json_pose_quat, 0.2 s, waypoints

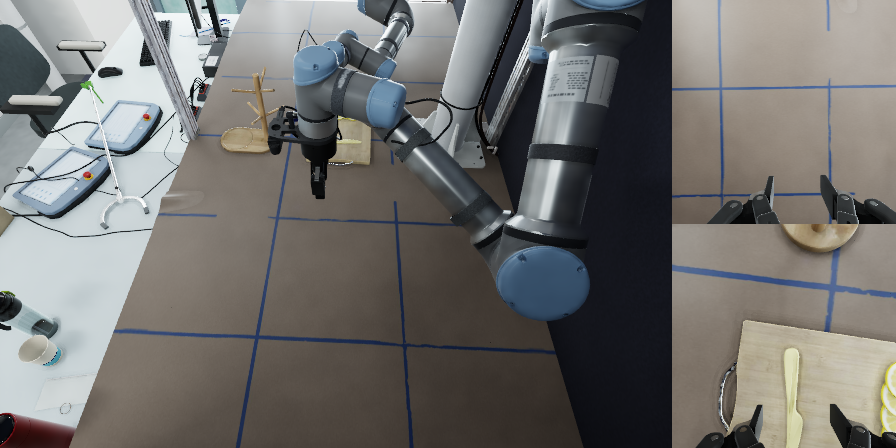R 430 39 79, 0 0 -100, 11 -99 0, 75. L 436 547 344, 0 0 -100, -2 -100 0, 55. Camera 379 1117 999, 2 -58 -82, -100 -4 0
{"right": {"position": [0.430, 0.039, 0.079], "rotation": [0.001, 0.998, 0.057, -0.002], "gripper": 0.075}, "left": {"position": [0.436, 0.547, 0.344], "rotation": [0.002, -1.000, 0.009, 0.000], "gripper": 0.055}}

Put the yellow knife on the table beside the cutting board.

{"right": {"position": [0.428, 0.044, 0.080], "rotation": [0.001, 0.998, 0.064, -0.002]}, "left": {"gripper": 0.056}}
